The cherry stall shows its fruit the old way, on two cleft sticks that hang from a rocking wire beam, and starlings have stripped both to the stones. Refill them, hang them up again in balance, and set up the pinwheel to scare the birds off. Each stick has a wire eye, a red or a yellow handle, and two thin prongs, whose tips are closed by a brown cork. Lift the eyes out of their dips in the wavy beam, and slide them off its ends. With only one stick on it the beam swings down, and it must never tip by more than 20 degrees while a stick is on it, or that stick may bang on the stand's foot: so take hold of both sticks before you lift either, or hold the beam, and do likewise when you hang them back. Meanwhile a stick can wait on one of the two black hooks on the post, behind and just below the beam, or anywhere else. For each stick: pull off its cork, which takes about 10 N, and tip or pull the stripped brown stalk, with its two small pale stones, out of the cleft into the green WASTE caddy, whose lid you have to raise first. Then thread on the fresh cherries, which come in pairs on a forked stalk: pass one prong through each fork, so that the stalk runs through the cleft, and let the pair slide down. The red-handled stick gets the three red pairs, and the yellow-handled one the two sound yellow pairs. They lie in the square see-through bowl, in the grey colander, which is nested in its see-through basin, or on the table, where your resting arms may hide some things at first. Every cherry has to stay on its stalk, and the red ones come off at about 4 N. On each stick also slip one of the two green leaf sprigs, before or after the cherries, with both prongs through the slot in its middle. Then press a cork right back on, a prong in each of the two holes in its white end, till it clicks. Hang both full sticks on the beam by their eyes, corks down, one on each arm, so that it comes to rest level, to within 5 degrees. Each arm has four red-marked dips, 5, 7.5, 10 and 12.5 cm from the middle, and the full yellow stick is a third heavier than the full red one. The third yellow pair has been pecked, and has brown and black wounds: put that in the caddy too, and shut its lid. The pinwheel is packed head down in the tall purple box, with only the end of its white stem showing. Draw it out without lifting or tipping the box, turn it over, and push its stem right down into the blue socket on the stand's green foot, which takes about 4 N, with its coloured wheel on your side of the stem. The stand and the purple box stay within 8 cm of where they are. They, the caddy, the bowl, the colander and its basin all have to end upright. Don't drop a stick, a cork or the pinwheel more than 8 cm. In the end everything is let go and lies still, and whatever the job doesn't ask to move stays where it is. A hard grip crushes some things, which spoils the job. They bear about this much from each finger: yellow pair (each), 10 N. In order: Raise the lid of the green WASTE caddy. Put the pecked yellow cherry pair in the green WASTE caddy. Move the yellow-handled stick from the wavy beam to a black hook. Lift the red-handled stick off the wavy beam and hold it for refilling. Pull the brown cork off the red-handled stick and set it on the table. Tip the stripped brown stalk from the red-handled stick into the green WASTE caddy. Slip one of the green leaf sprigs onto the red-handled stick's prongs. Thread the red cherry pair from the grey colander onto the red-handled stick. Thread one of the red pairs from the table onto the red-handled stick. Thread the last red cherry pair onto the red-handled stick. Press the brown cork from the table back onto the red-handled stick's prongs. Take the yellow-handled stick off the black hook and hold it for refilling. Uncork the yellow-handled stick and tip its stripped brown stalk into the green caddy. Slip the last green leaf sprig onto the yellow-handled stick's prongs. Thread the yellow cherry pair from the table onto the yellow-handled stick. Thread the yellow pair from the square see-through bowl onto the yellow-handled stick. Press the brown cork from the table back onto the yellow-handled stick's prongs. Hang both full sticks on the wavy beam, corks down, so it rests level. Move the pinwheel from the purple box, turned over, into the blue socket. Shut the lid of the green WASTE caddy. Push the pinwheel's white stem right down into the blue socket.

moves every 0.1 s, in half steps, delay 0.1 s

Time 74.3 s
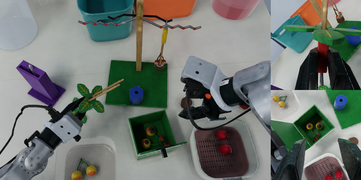C563 R528622298449585513542512590045e566588257 L471636315556516581561558446012e416625240

R560544479497508470500 L496504502496518496490
R560546479497508468500 L496502504498516496490
R562548478497508466500 L498500504498518496490
R560546479497510468500 L498500504498516496490
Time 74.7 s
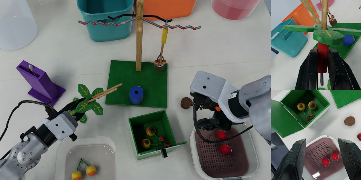C563 R538628295466593514548504588045e568589253 L471637314566516574556556438011e417625241

R562548478495510467500 L498500502496518496490
R566550478495510467500 L498500502496518496490
R562544480497508470500 L496498502496516496490
R562546480497508468500 L496500502496516496490
